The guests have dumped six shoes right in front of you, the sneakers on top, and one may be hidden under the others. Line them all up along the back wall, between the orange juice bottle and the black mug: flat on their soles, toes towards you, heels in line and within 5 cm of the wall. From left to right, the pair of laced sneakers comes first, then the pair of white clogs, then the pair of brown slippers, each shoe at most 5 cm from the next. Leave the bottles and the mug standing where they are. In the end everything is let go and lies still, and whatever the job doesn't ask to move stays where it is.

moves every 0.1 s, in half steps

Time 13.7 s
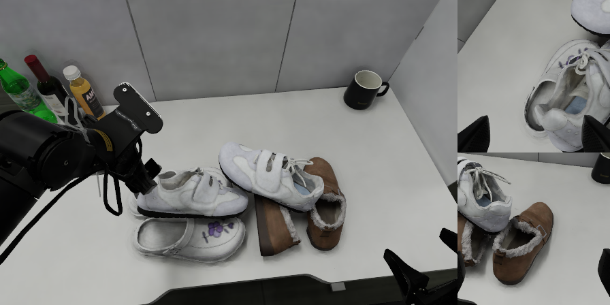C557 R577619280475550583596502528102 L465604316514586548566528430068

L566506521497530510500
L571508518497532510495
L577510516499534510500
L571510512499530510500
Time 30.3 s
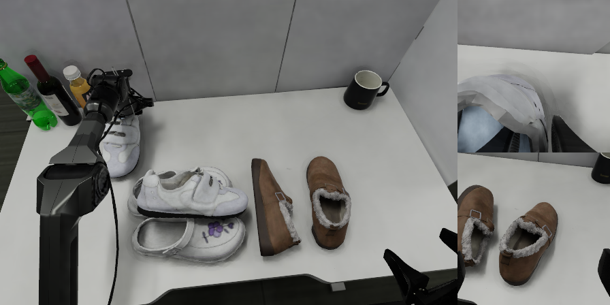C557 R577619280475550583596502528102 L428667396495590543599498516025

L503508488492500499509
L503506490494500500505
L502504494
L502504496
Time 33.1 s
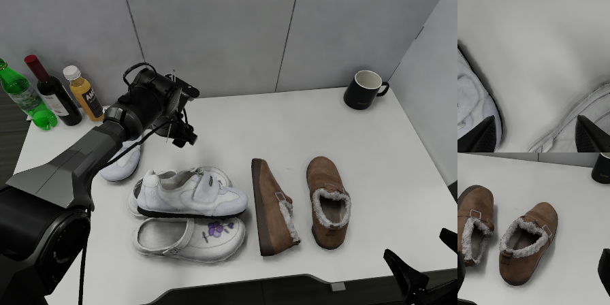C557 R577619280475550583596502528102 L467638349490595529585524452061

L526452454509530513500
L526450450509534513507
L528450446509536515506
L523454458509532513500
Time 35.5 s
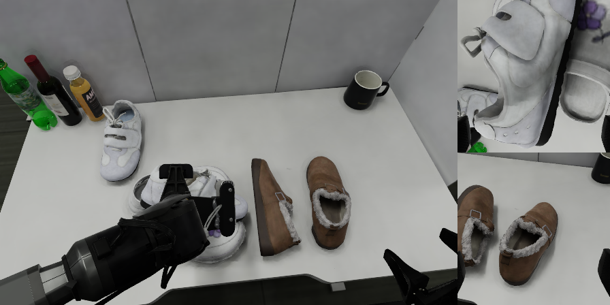C557 R577619280475550583596502528102 L476628299482587545500546411101

L500486494508516501500
L502486498508514499500
L508484505508510497500
L507484507508506495500
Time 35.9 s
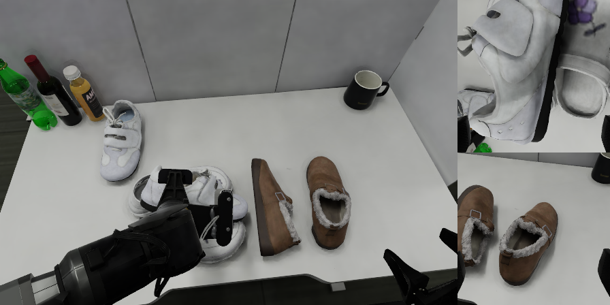C557 R577619280475550583596502528102 L475628297482587546495546411101

L509482509508506495500
L507484509506506495500
L507484509506504495500
L507486509506504495500
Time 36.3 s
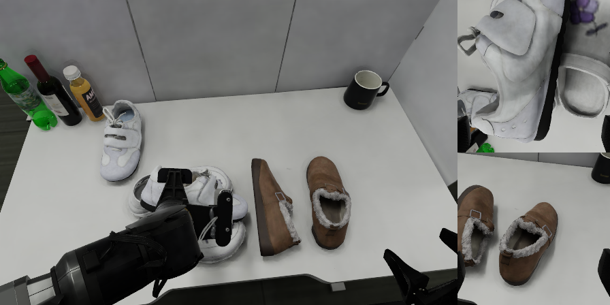C557 R577619280475550583596502528102 L475627297482586548494547412101

L505490506504502496500
L506494504
L506496502
L506496502
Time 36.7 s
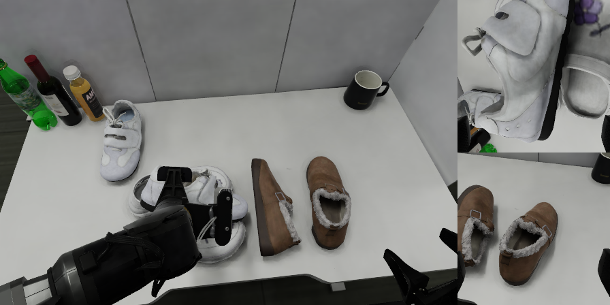C557 R577619280475550583596502528102 L475626298483586549494548413101

L504498502
hold
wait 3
L500504504500502504500
L501508510499504508500
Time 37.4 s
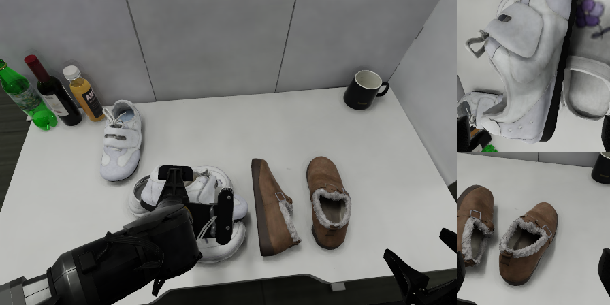C557 R577619280475550583596502528102 L476626298484586549494549413101

L500518520499506518500
L502528530498508526500
L495538536496506528500
L487542535496502528500
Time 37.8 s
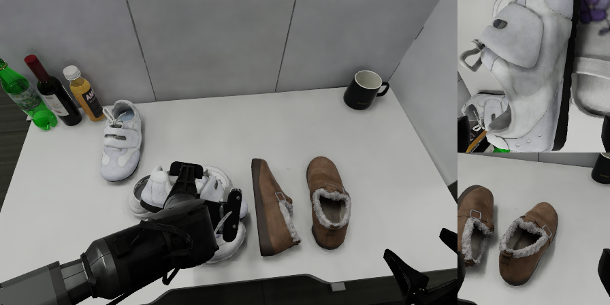C557 R577619280475550583596502528102 L477630302477584549484547413101

L481544533496496526500
L478544528496492522500
L476542526497490518500
L476540524497490514500
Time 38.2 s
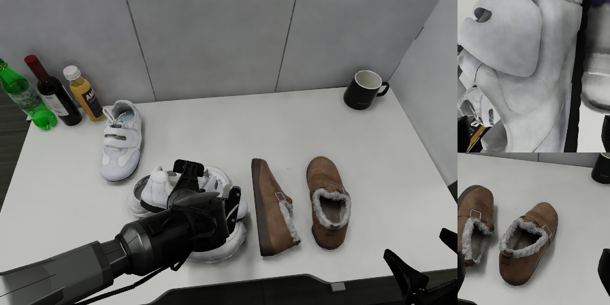C557 R577619280475550583596502528102 L474637307466582547481543412101

L478538522497492508500
L480536520498494506500
L483530515498496504500
L483526509
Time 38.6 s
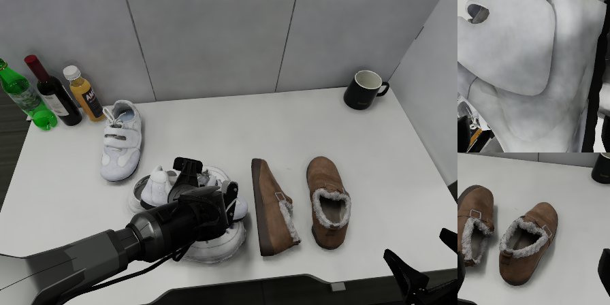C557 R577619280475550583596502528102 L473641310465581546482542411101

L484520503
L486516499
L488512497
L488512497
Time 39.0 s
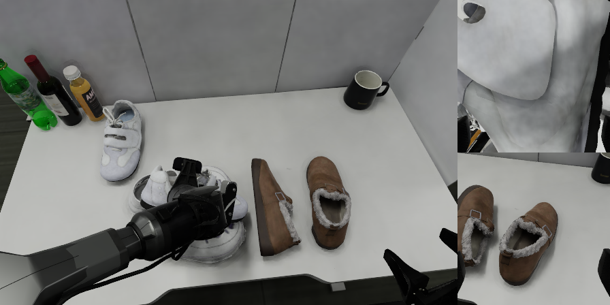C557 R577619280475550583596502528102 L472642311465581546482542411101

L488512497498496504460
L488510497498496504460
L490508497498496502460
L494504500500498502460
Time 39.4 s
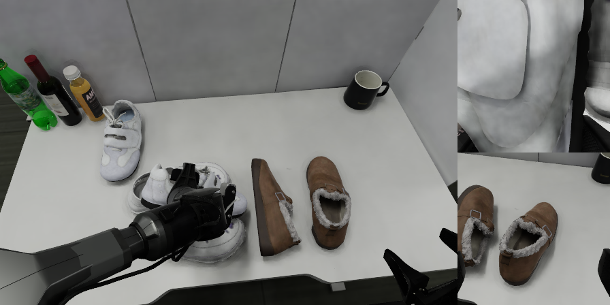C557 R577619280475550583596502528102 L472643310463581545481541411066

L496498500502498500460
L496498500500498500460
L498498500500498500460
L498488500
L498478500
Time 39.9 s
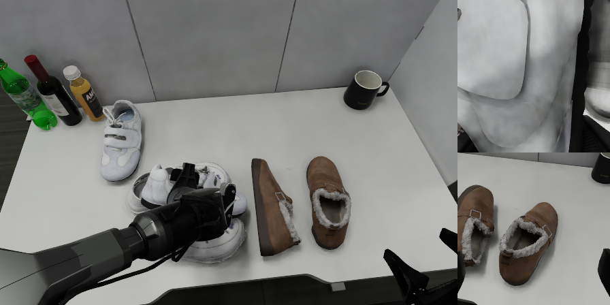C557 R577619280475550583596502528102 L471643310463581545482541411066

L498454500502502498490
L498432500502504494490
L504430502505504490490
L506438502505506488490
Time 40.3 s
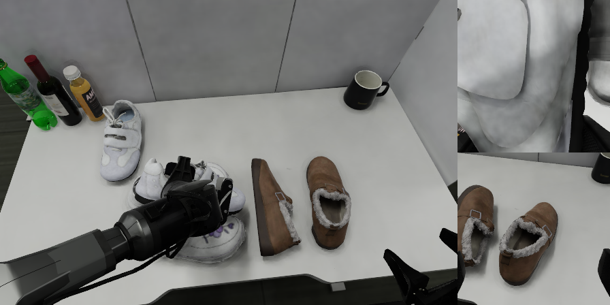C557 R577619280475550583596502528102 L470636310464581546481541411066

L506458502505504490490
L506472502502502494490
L506480502
L508482503
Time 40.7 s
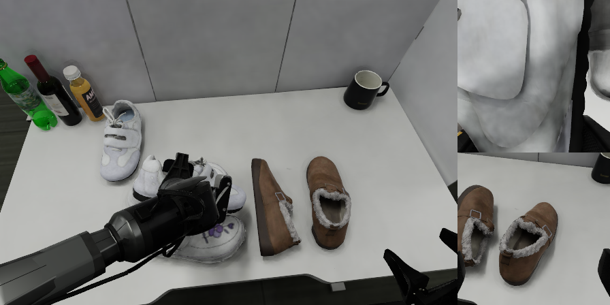C557 R577619280475550583596502528102 L470634310465582546481542411066

L508484503502500494490
L508484503502502494490
L506486502
L504490502
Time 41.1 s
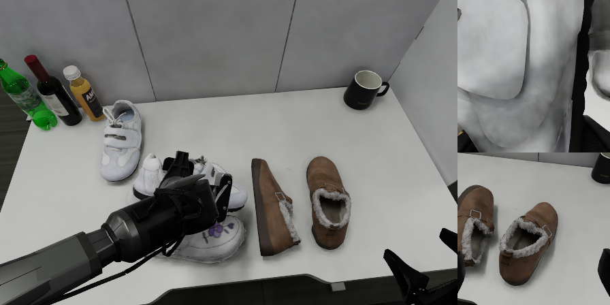C557 R577619280475550583596502528102 L471633310467582547481543412066

L504494500
hold
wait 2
L504496502496500498490
L508494505494502496490
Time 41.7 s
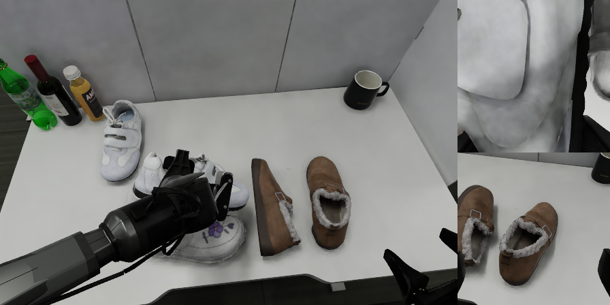C557 R577619280475550583596502528102 L471632311468583547481543412066

L515484511487504487490
L521478516481508482490
L532470527476514474490
L541464533475520468490
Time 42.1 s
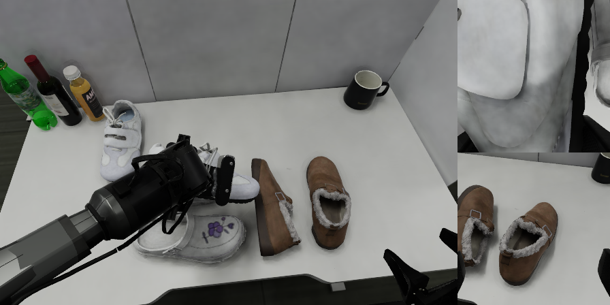C557 R577619280475550583596502528102 L475626314480590540482536409066

L546478552477522464490
L547492564479522464490
L538504551484516473490
L534520557492512475490
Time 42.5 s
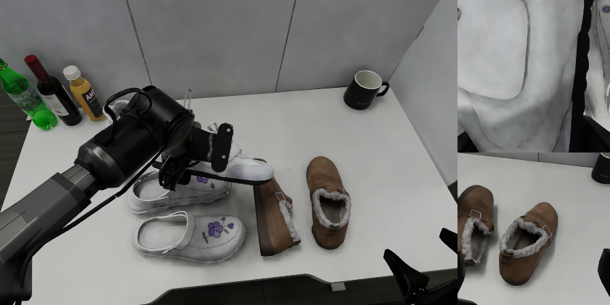C557 R577619280475550583596502528102 L479623322498595530480529406066

L529532565496508474490
L528540577498508470490
L519546582503504468490
L513550581508502471490
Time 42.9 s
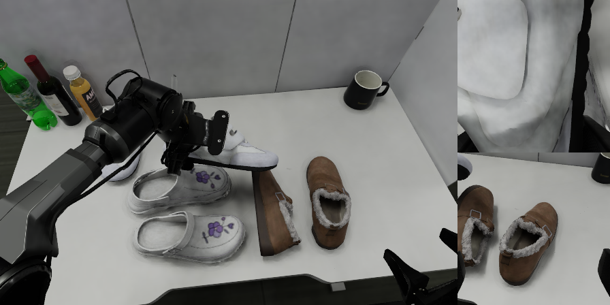C557 R577619280475550583596502528102 L481630333512595527481529406066

L509552581512500471490
L507540559510500479490
L501542556512498481490
L495546560513496483490
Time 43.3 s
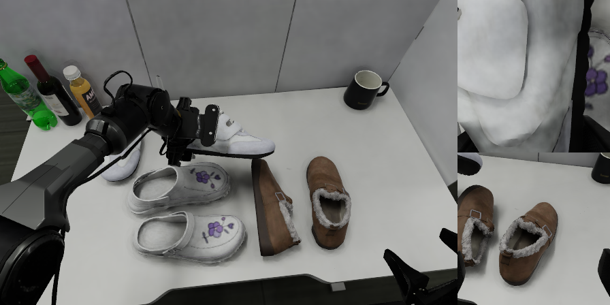C557 R577619280475550583596502528102 L481637343522592532484536408066

L490552569516494481490
L491540555513492485490
L482540555513490487490
L471540558515488487490
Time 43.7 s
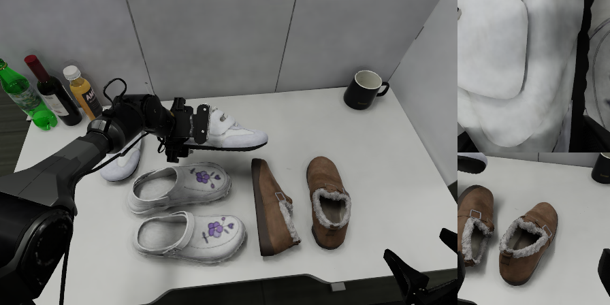C557 R577619280475550583596502528102 L478644351526589538489542410066

L467546566517488487490
L474538552515488491490
L468540550515486493490
L464540545512486495490
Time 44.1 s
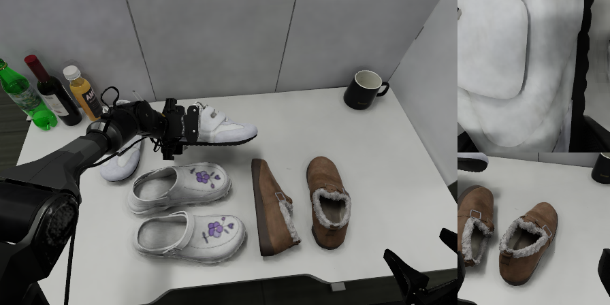C557 R577619280475550583596502528102 L472651359527585545494549413066

L464542543512486495490
L473532532510488495490
L478530524508490497490
L482528519506490496490
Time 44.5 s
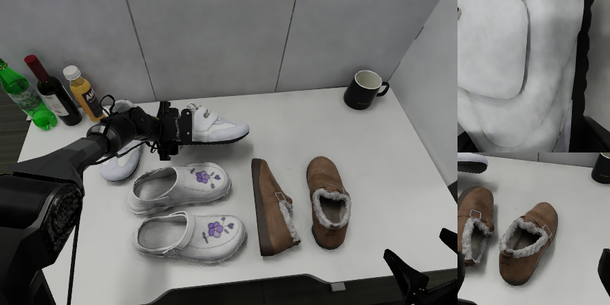C557 R577619280475550583596502528102 L468657363526583550498552415066

L485528517506490496490
L487528513504492498490
L489520511504492498490
L491518509502492498490
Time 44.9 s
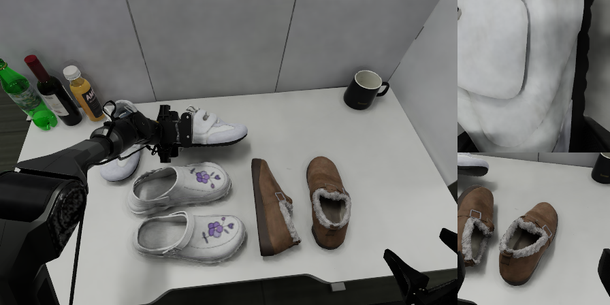C557 R577619280475550583596502528102 L467661364526582551498553415066

L493516507502492496490
L494518505502494496490
L494520505502494498490
L494518505502494498490
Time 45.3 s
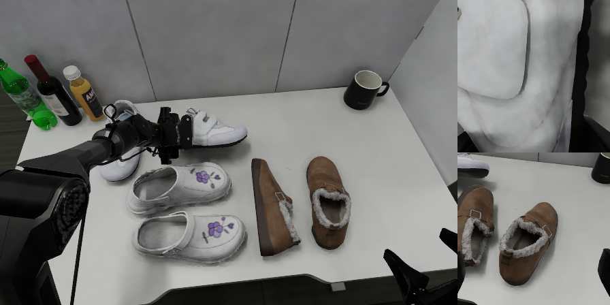C557 R577619280475550583596502528102 L467663364526582551498553415066

L494516505502492498490
L494510504502494498490
L494508504502494498490
L494506504500494498490
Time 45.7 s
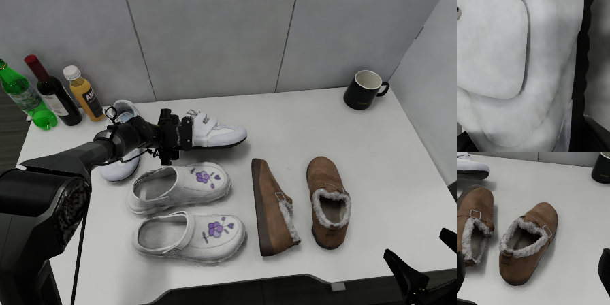C557 R577619280475550583596502528102 L467664364526582551498554416066

L494504504500492498490
L494504504500492498490
L494504505502494498490
L494504504
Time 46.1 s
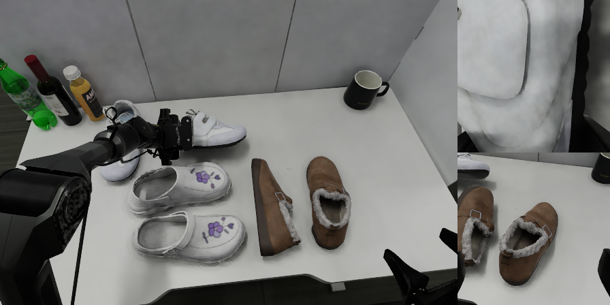C557 R577619280475550583596502528102 L467664365525581552500554416066

L498504502
hold
hold
hold
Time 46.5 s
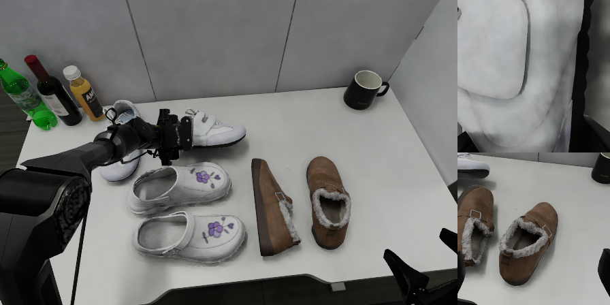C557 R577619280475550583596502528102 L467664365525581553501554416066

hold
R500498504496500500500 L500504498498500500536
R499494508492500499500 L500504498498500500536
R496488520482500497500 L500504496498500500530
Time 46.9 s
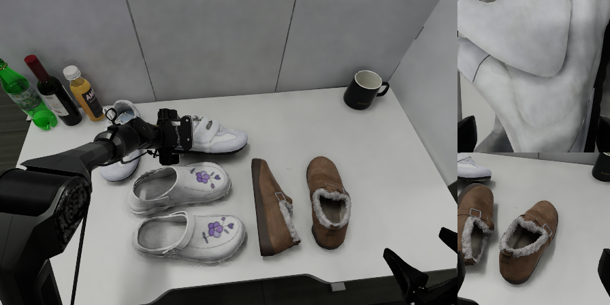C557 R577619281475553581596502528102 L467664365525581553502555416095

R494484530474500494500 L500504496498502500510
R490484545466498493500 L499502492496500500500
R489486557460498493500 L497500488496498498500
R487492567458498493500 L492492475494494496500
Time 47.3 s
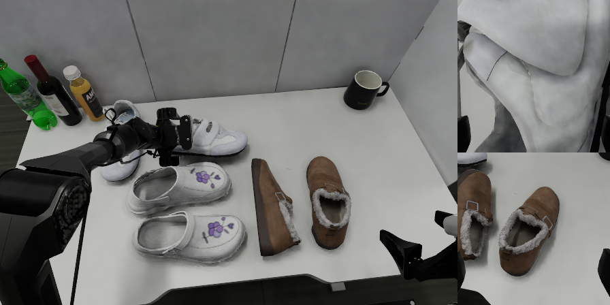C557 R575616288477568569596504527102 L466664365525581553504554416101

R484498573458500493500 L487486465495494494500
R484510573458504495500 L481478456495490492500
R484516573458508497500 L478478448493490491500
R484524569458514497500 L476472446493490491500
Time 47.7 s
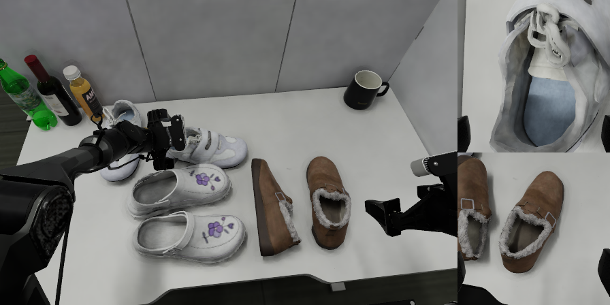C557 R572617300480583551597509524102 L463659359525580554512553416101

R483528565458516497500 L477476442493490491500
R481536563458520495500 L470472443491486489500
R479542562458520493500 L466466443489482485500
R477550558461522489500 L460456449488476481500
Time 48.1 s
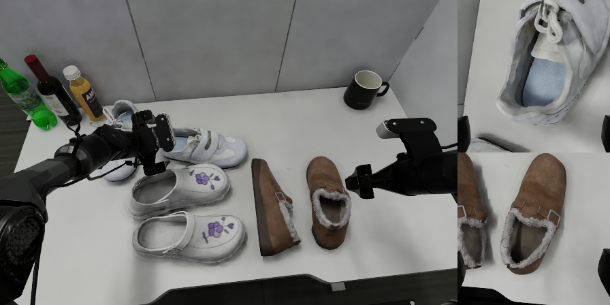C557 R569623311486594532599511511102 L457651353524579556525551418101

R477556556463522487500 L454452450488474481500
R485542539473516490500 L465468459489482485500
R483546537475516488500 L466472455489480485500
R481554537475516486500 L464470451487478483500
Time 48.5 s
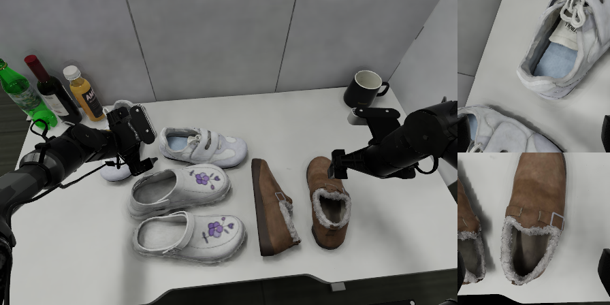C557 R565631319494598517600506500102 L450642348523578558542546422101

R483550533477514486500 L470476455487480485500
R484554529479514486500 L466474451487478485500
R484556527479514484500 L460472445487474485500
R488544519483510487500 L470482449487480487500
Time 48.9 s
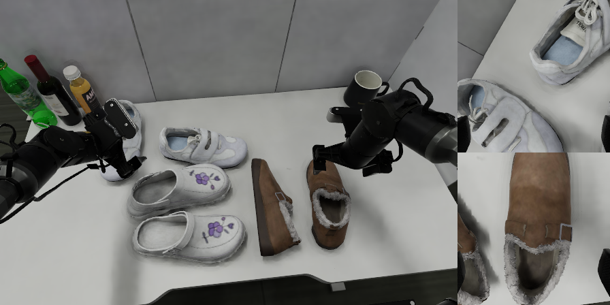C557 R562640324501600506600499492102 L444634343521577560558539429101

R493534511487508489500 L466480447487476487500
R495526508491506491500 L463480441487472485500
R498516504493504493500 L472488450489480487500
R500510500495502494500 L470488443489476487500
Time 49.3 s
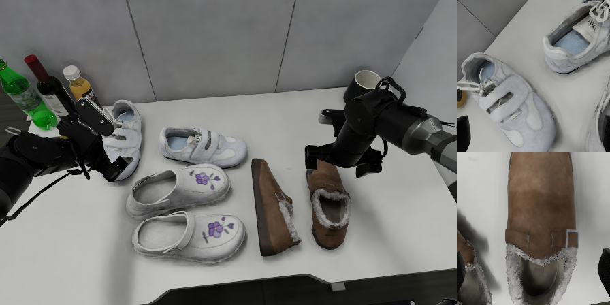C557 R560644326504600501599496488102 L438628337518577562572533439101

L467486437487472485500
L462482425486464481500
L460482421488462481500
L462488419488462481500
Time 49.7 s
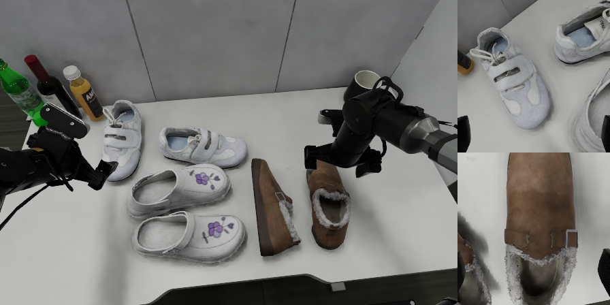C557 R560644326505600500599495488102 L431622328513576563586523455101

L464492419487462483500
L466496419487460483500
L468498419487460483500
L470502419487458483500
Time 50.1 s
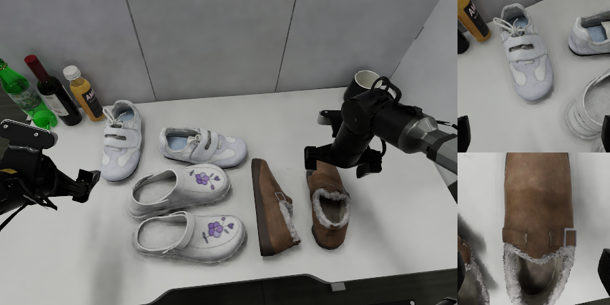C557 R561644326506600500599494488102 L425617317505577564596513477101

L472506420487460483500
L483510442489472489500
L484514447489476491500
L486514449491476491500
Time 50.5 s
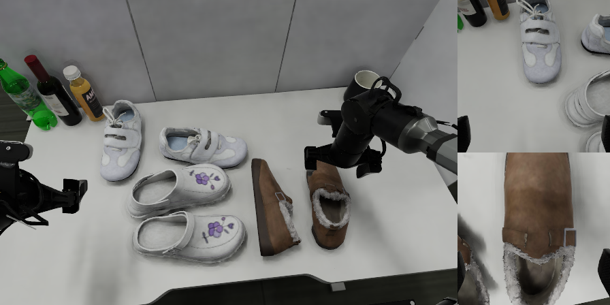C557 R561644326506600500599494488102 L421616309499577563600505495101

L486514447491476491500
L491514461491484493500
L493516465490486495500
L495516467490488495500
